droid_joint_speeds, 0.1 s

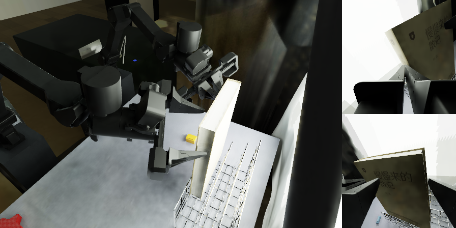R joints 7 122 100 13 -23 12, 621 -108 264, 86 50 -14, 45 -85 -27, 86. L joints -16 127 102 17 12 27, 625 32 247, 87 -47 -12, -48 -77 -42, 0. Camera 713 -366 555, -38 63 -68, 86 51 0

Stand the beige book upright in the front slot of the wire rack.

[-0.02, 0.01, -0.17, 0.19, -0.02, 0.00, 0.00, 0.00, 0.04, -0.13, 0.18, 0.00, 0.00, 1.00]
